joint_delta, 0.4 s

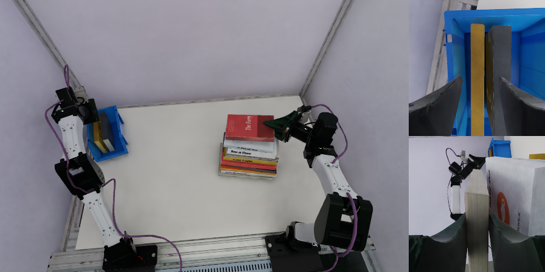R joints -16 80 52 15 -60 76, 373 -239 289, 70 70 -11, -4 -11 -99, 21. L joints 20 136 134 -43 5 6, 570 499 152, 68 16 -72, 22 -98 -1, 43. Camera -101 14 976, 54 -2 -84, -7 -100 -2

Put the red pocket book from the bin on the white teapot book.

R495519478543494497479 L500495495501500498499
